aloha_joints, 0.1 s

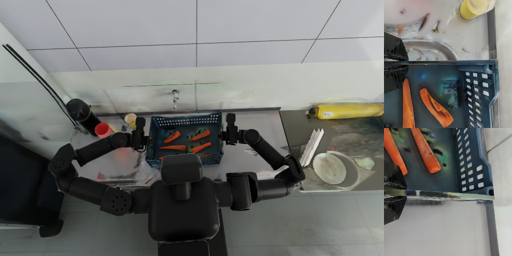R joints -16 -64 18 -125 -133 42 -74, 402 -257 179, 41 7 -91, -9 -99 -12, 11. L joints -104 70 -114 -127 137 28 57, 413 210 181, 38 -8 -92, -13 -99 4, 7. Camera -123 -39 1359, 46 -2 -89, -8 -100 -1
[-1.812, 1.215, -1.985, -2.211, 2.392, 0.486, 0.986, 0.07, -0.273, -1.118, 0.313, -2.186, -2.325, 0.734, -1.284, 0.11]

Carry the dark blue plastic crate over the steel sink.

[-1.829, 1.287, -1.989, -2.185, 2.337, 0.555, 0.927, 0.00, -0.316, -1.040, 0.369, -2.221, -2.307, 0.687, -1.362, 0.00]
